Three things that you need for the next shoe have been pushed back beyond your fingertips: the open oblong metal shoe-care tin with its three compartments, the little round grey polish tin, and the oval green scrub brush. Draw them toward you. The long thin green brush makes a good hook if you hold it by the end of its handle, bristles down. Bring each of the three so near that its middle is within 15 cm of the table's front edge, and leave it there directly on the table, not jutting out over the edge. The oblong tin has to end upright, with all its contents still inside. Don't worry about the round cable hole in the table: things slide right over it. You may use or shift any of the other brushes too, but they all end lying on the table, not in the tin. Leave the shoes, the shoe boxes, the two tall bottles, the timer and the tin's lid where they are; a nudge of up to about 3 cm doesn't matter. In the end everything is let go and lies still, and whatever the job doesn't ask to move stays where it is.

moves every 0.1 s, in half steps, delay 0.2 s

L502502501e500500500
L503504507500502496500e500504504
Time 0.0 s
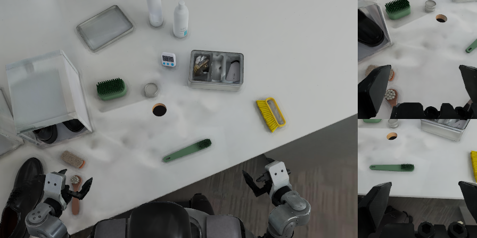C571 R557711285463559572590505543081e562709225 L423714280529559575595493469082e427712219

L508510514500502493500e501508510
L514514523502504489500e502512515
L519520530501506487500e504514521
L529526537500510481500e505518526
L537530543498512480500e505520534
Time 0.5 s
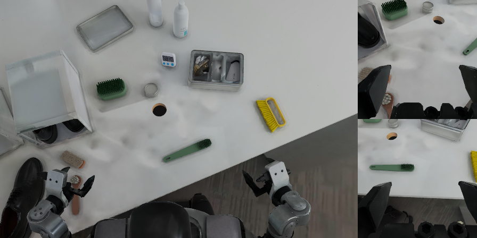C571 R557711285463559572590505543081e562709225 L425716283535557574593487467082e427714221

L547534550499514478500e508520537
L557538553497516477500e510522541
L569538556497520477500e511520547
L581538559494522480500e513520552
L593538559493526481500e514518558
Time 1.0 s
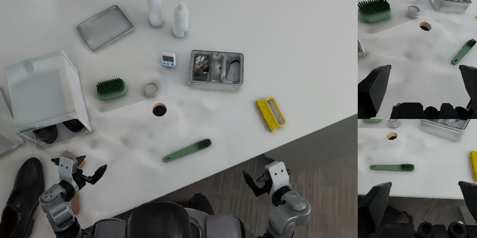C571 R557711285463559572590505543081e562709225 L434723293549551571587473459082e429718229

L604538556492528483500e517516560
L614538551491530488500e520512559
L625536545491532492500e521508562
L630534537492536498500e524504564
L633534527492538502500e526502565
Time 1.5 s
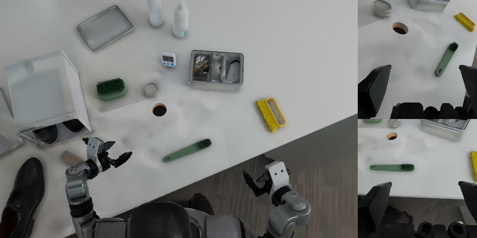C571 R557711285463559572590505543081e562709225 L454731306567547557574459447082e433721242

L632534517493538508500e529496564
L629534508494536513500e528492562
L622534499497536517500e529488560
L612534493499536521500e530486558
L599534488503534525500e532482555
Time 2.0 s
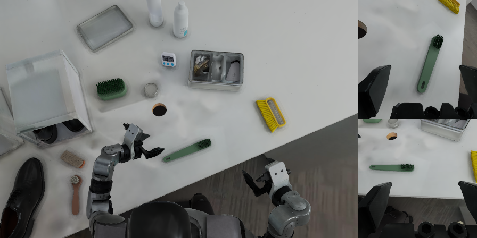C571 R557711285463559572590505543081e562709225 L482739311577554535560458432082e438721255

L585536486506532529500e532480552
L571536487509530531500e529478548
L557536488511528532500e529476545
L543534491512526533500e527476540
L534530495515522533500e528476535
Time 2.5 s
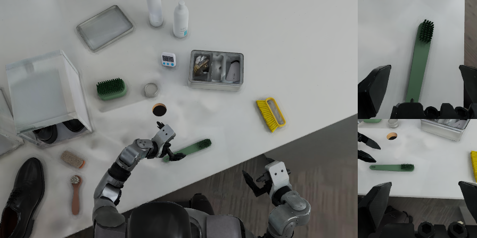C571 R557711285463559572590505543081e562709225 L501750309568571517549473417082e445717267

L522524502517518529500e523478531
L517520503517516527500e521478527
L514512508517514522500e519480523
L510506511515512518500e516482519
L507500511513510513500e512486514
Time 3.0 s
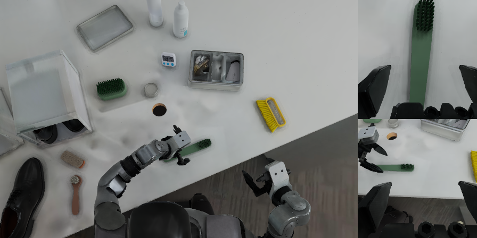C571 R557711285463559572590505543081e562709225 L505757308553583516543490410082e449713273

L507494511510506506500e509488512
L510490511508504502500e506492509
L511486509505502499500
L510484511505502499500
L510482511505502499500
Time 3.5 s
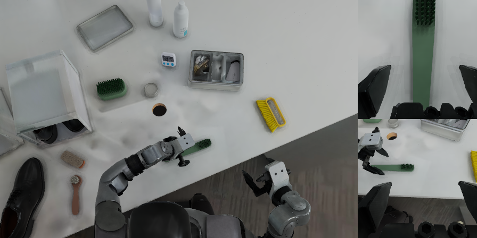C571 R557711285463559572590505543081e562709225 L505759308546587517539497408082e451712275

L509484512505502499500
L506488509
L506492506
L504494505
L502494504
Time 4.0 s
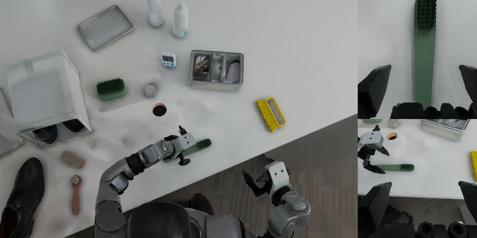C571 R557711285463559572590505543081e562709225 L505758309546587518539498408082e452711276

L502496501
hold
hold
hold
hold
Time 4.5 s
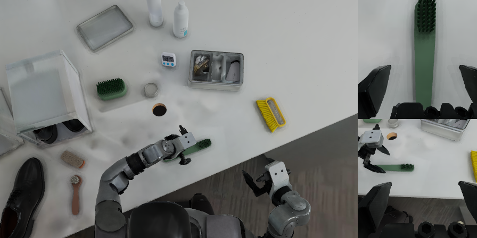C571 R557711285463559572590505543081e562709225 L506757309547586519539499408082e452711276

L500504500500500500464
L502506501500500500464
L503508502500500500478
L503510502
L502512501
L502512501
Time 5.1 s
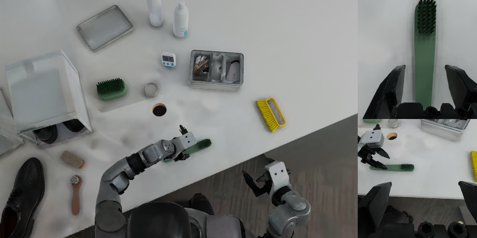C571 R557711285463559572590505543081e562709225 L507758309548586519539498408047e452711276

L502510501
L503512499
L503512499
L502512501
L498514499
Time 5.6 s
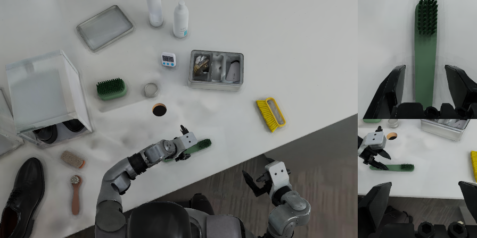C571 R557711285463559572590505543081e562709225 L507759310548586519539499408047e453711276

L498514499
L499514497
L498516496
L498516496
L499516495
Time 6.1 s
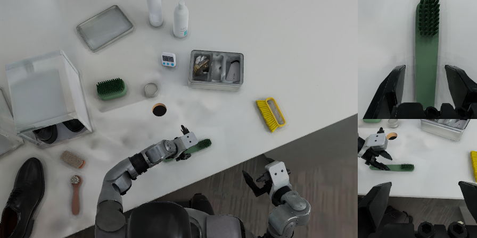C571 R557711285463559572590505543081e562709225 L508761310548586519539499408047e454712276

L499516495
L499518495
L496518495
L496516495
L496516495
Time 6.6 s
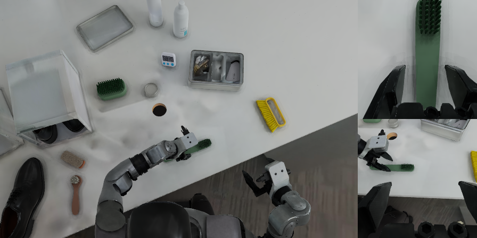C571 R557711285463559572590505543081e562709225 L508763310548586519539499408047e454712275

L496518495
L499516495
L499516495
L499516495
L497514493
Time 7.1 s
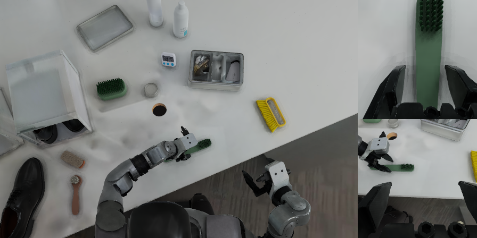C571 R557711285463559572590505543081e562709225 L508764311548586520539499408047e455713275

L497514493
L497516493
L496516495
L497516493
L494520491
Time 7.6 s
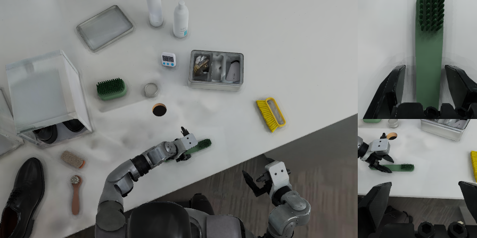C571 R557711285463559572590505543081e562709225 L508765311548585520539499408047e455713275

L500500500500500500500
L500500500
hold
hold
hold
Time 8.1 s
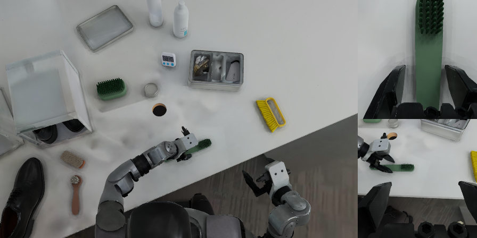C571 R557711285463559572590505543081e562709225 L509765311549585520539499408047e456713274

L498500499
L498500499500500500460
L500500500500500500460
L500500500500500500469
L498502499500500500475
L498502499500500500475
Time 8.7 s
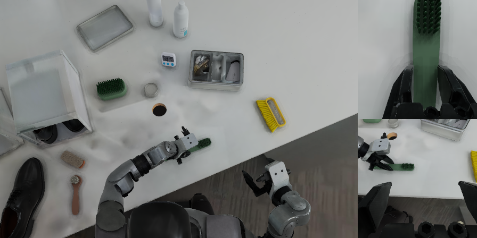C571 R557711285463559572590505543081e562709225 L509765311549585520539499408025e455713275

L500500500500500500475
L501480498
L501460498
L503422499
L503400499
L504428498
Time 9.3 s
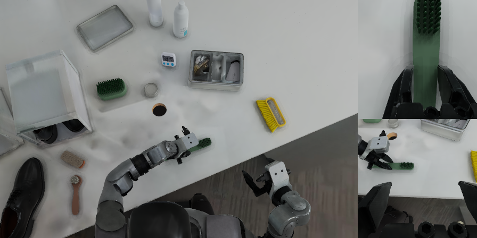C571 R557711285463559572590505543081e562709225 L509759311549585520539500408025e455712276

L502466497
L500492500
L502494501
L501496503
L501496503
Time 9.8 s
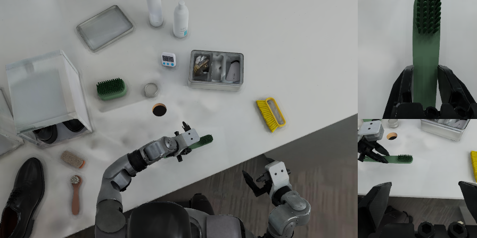C571 R557711285463559572590505543081e562709225 L509751310549585519538499408025e454709278

L501496503
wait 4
L507498497496500495490e498502499
L522490487486496480490e499506495
L541478478471492459490e499514490
L562458472455486435490e499522483
L567432482444478415490e499526478
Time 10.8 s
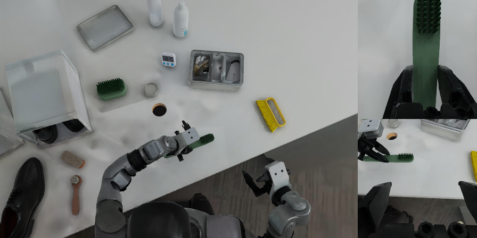C571 R557711285463559572590505543081e562709225 L511749310554582517540493408025e453709277

L564398502441470396490e499530474
L539370533442462383490e500532469
L500354566446452373490e499534467
L449356595452442370490e498532464
L398376614459432375490e498530464
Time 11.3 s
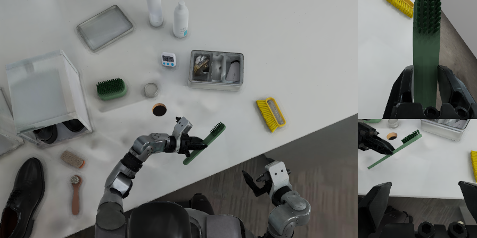C571 R557711285463559572590505543081e562709225 L522732311594532509530433432025e453715272

L356406618466428386490e498528464
L331442605472428399490e501524468
L332474580477434418490e502520471
L357498554484446439490e499516474
L406506527491464462490e500510484
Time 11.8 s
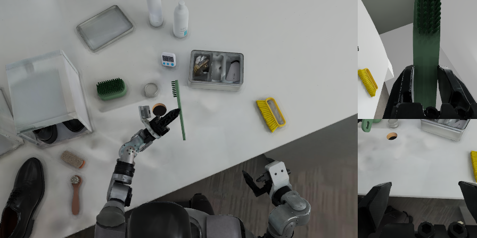C571 R557711285463559572590505543081e562709225 L497711333572462558486410458025e453721265

L457506509495484481490e501506491
L489506498497496493490
L505506496
L509506494
L510504495
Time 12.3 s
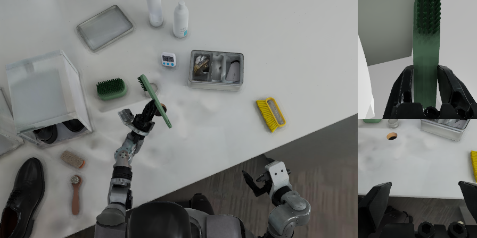C571 R557711285463559572590505543081e562709225 L480711339547452574475412459025e453723262

L510504495
L510504495
L508502495
L505502496
hold
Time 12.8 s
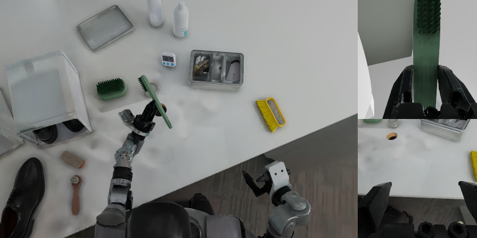C571 R557711285463559572590505543081e562709225 L481712339547452574475412460025e453723262

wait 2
R496502502e499502502
R489510507501496505500e496506502
R473522517500490512500e492512505
R454530526501482522500e488518509
R437534534503478530500e484522514
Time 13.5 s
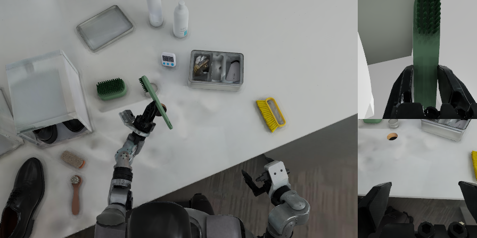C571 R556713287460557572589507544081e560710225 L481712338548452574474412460025e453723261

R420534540508476537500e479526515
R404528547511476544500e473528517
R390518550513478552500e471530520
R380506551513482559500e467530524
R376496551511486567500e464530525
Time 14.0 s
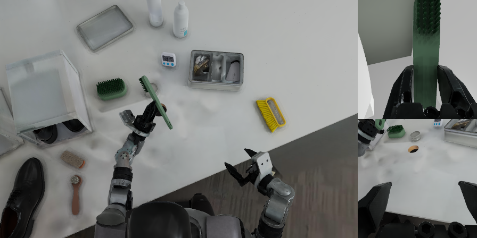C571 R539719296437539567578527557081e555716229 L481712338548452574474412460025e453723261

R378486550506492571500e463528527
R385480547499498572500e463526527
R392478542491500572500e462522524
R401480536485502568500e462520524
R411488530477502561500e464516520
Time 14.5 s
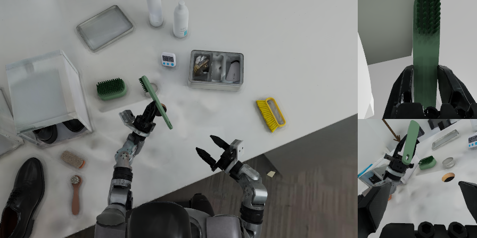C571 R517719307426505567557557559081e548721233 L481712338548452574474412460025e453723261

R420492524475502553500e468514518
R430496518476500544500e473510517
R446496512479498534500e478508513
R462494505486498522500e485504510
R477492500494498513500e492502505
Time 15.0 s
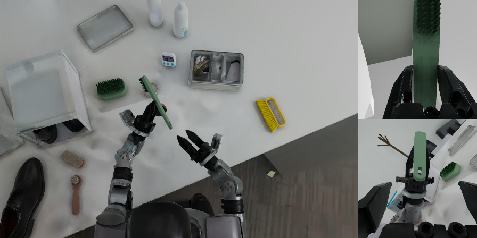C571 R500719313430489571530585543081e541724237 L481712338548452574474412460025e453723261

R485488498500498507500
R489486498501496505500
R491486499502496504500
R489486498502496504500
R490488497
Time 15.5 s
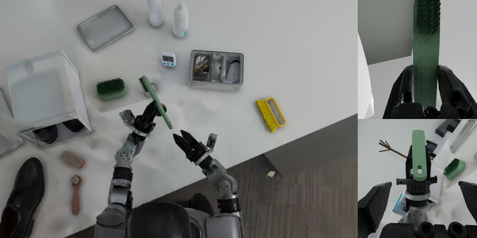C571 R498719314431489571527588540081e540725238 L481712338548452574474412460025e453723261

R492490498
R494490499
R497494498
R498496499
hold
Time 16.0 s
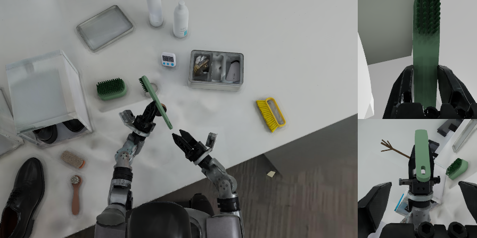C571 R497718314430488570526588541081e540725238 L481712338548452574474412460025e453723261

hold
hold
R492498509500500500463
R484498518500500500463
R480500525498502499477
R482506526497502498494
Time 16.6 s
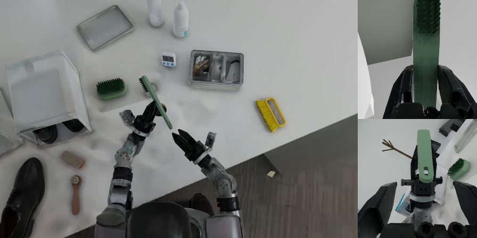C571 R496717314429487570525587542059e540725239 L481712338548452574474412460025e453723261

R485506521
R486508519
R487506518
R492506514
R495506511
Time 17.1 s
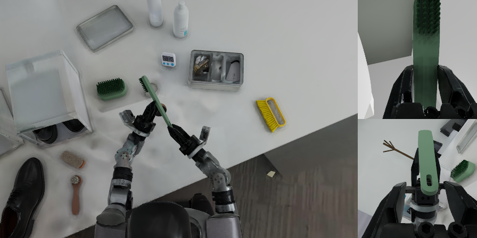C571 R491716319429486570524588541045e537725244 L481712338548452574474412460025e453723261

R494506513
R497506510499502497460
R499506506499502497460
R499502502501502498471
R499500502501500498476
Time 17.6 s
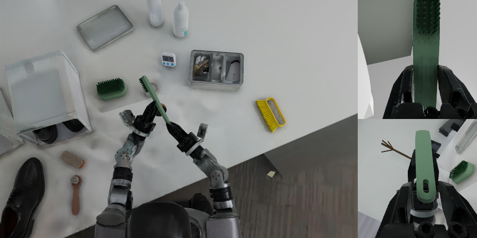C571 R490717321430488570525588540026e536725246 L481711338548452573474412459025e453723261

R499500502501502498476
R499500502501500498476
L499500502500500500540
L500500500500500500540
L500498500502500501538
L500496500503500499518
L500496500503500499505
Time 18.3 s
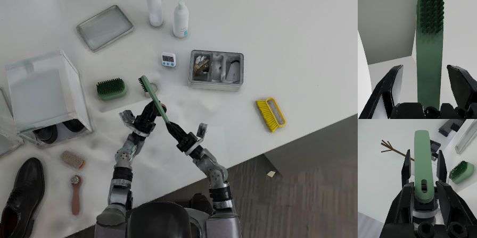C571 R490716321430488570525588541026e536725246 L481712339548453574474412460065e453723261

hold
hold
hold
R504496500
R508492502
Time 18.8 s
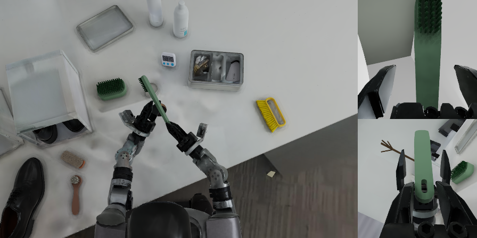C571 R490716321430488570525588540026e536725246 L481712338548452574474412459070e453723261

R511488505
R512482503
R511484502
R509486501
R508486502
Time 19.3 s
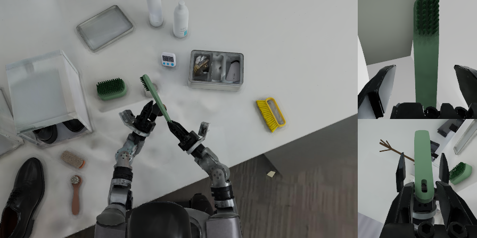C571 R492715322430489570527588540026e537725247 L481712339547452573474413459070e453723262

R508486502
R508486502
R509488501
R509488501
R506488501
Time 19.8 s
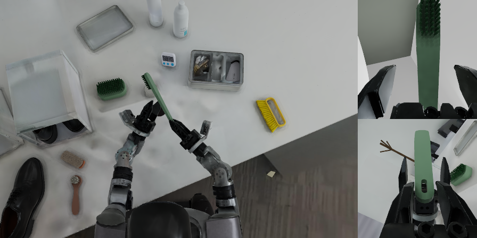C571 R493713322430489570526588540026e538725248 L481712339547452573474413459070e453723262

R506488501
R506488501
R509488501
R509488501
R509488501
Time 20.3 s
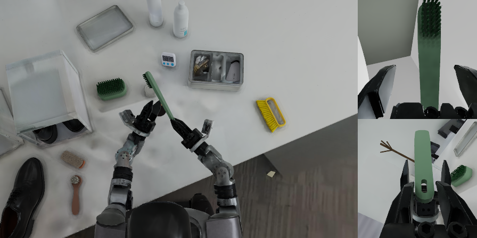C571 R494712323430489570526588540026e538724248 L481712339548452573474413459070e453723262

R506488501
R506490501
R504490500
R503492499
R503494499
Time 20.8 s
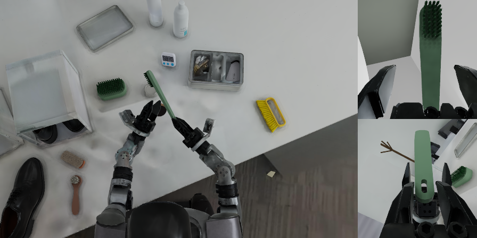C571 R495711323430489570526588540026e539724249 L481712339548452573474413459070e453723262

R503494499
R503494499
R503496499
R500498500
hold
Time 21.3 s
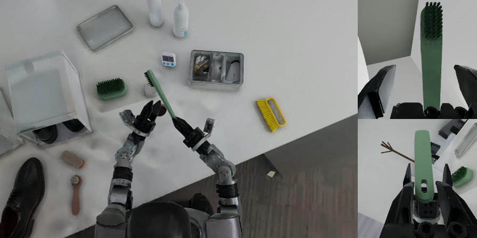C571 R495711323430488570526588540026e539724249 L481712339548452573474413459070e453723262

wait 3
R502514508499504495490e502500501
R514550532492516474490e507496511
R534602563485530444490e516490524
R568640584483546417490e524482533
R606646590490556398490e530478539
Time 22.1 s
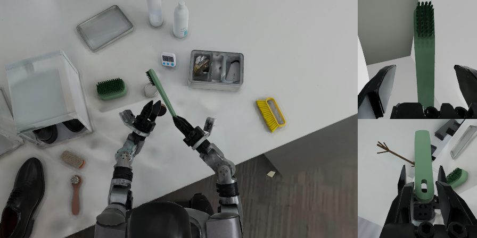C571 R497717328434499575539585535026e541723252 L481712339548452573474413459070e453723262

R642622586501560386490e530474539
R660578576513556382490e528472538
R656532560523548392490e524472533
R628498543526536411490e521476527
R585486526521524438490e513484517
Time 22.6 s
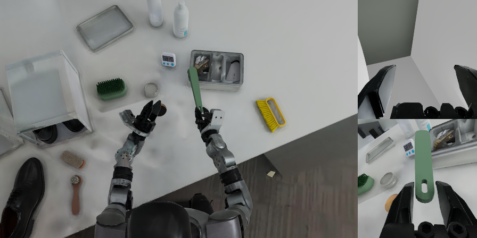C571 R522739345479533592593534509026e546718259 L481712339548452573474413459070e453723262

R542488512513512468490e506492509
R518492504507504485490
R512492503504502493490
R512492503504502493490
R511492505503502495490
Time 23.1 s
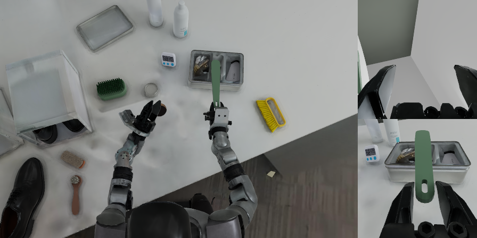C571 R535739349501527596600503499026e549716262 L481712339548452573474413459070e453723262

R511494505503502495490
R510496503
R506496501
R503496502
R502496501
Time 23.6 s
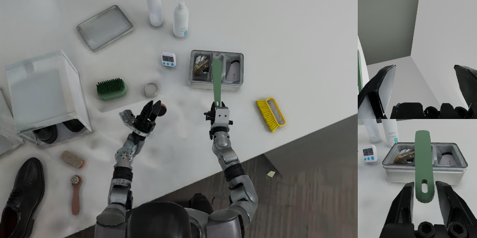C571 R536739349502526597600500498026e549715262 L481712339548452573474413459070e453723262

hold
hold
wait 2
R500502500486500501490 L495504497498500508482
R502506501471500501490 L492510493498498515482
R500510500461500502490 L490512489497498520490
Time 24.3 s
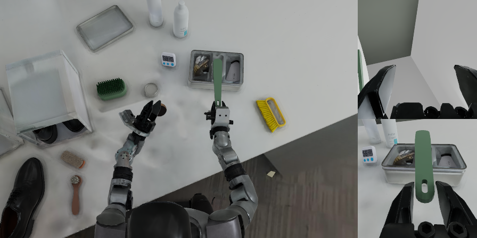C571 R536738349502526596600499498026e549714263 L481712339548452574475412460062e452723261

R497516498457500505490 L490512489499496521500
R503524499470500503490 L488514488498496522500
R508530502484500504490 L487516487498496527500
R511532502493500503490 L486516489499496525500
R502528501 L487514490498496522500
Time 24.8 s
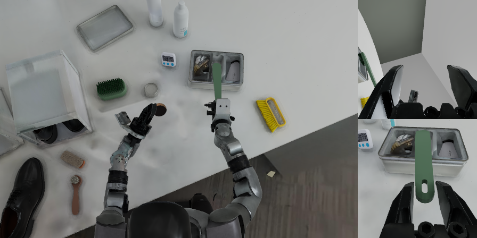C571 R538740350503547588600498498026e551711267 L478715336554462575491409461052e449724258

R497524501 L487514490496496521500
R497524501 L487514490498496522500
R498522499 L487514490499496521500
R498518499 L487516490497496520500
R498512496 L486516489497496520500
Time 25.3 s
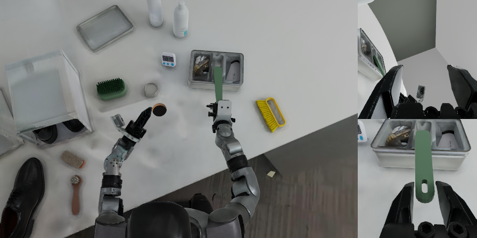C571 R538745350502547588600500498026e550711267 L476717334558472577507408461052e445724255

R498508492 L486514489499496521500
R496506488 L486514489498496522500
R495504485 L485514491498494522500
R497504482 L485514491496494521500
R496504479 L485514491497494520500
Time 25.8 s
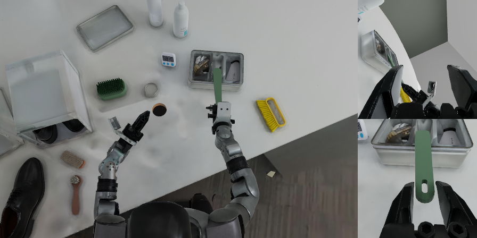C571 R538746349501547588600500499026e550712266 L473720332560483578523410463052e442724252

R497504477 L483514490497496520500
R498504476 L483516490499496521500
R499504471 L485514491499496518500
R501506468496498502490 L486514492498496515500
R500504465495496504490 L485510493498496515500
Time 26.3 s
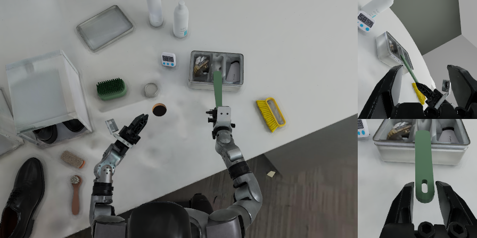C571 R538746345502546589600499499026e552713262 L471722330560491580536414464052e440724249

R501506463495496504490 L485512493498496515500
R500506462493498503490 L486512492498496515500
R500506462493498503490 L486512492497496512500
R500506462493496503490 L486512492497496512500
R502506471 L487510494498496511500
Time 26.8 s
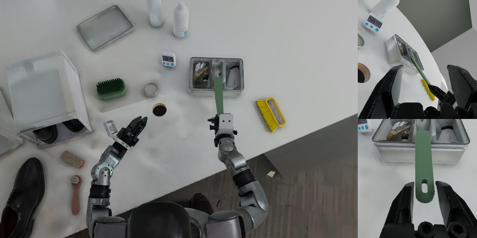C571 R539745338500547588600499501026e556713257 L469724329559498581545418465052e438723248

R502508471 L487510494498496511500
R504508467 L487510494497496512500
R504508463496498502490 L485512493497496512500
R504508463495498501490 L486512492499496513500
R504508463495498501490 L484514492498494515500
